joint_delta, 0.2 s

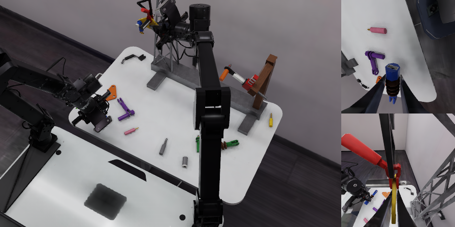R joints 32 122 114 -20 -51 -23, 418 106 354, 6 96 -28, 100 -6 0, 6. L joints -24 69 16 -13 1 93, 201 213 51, 34 -18 -92, -82 42 -39, 31. Camera -399 -397 1233, 51 27 -82, 48 -88 0

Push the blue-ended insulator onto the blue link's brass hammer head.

R500500500500500500494 L496440538416486473469
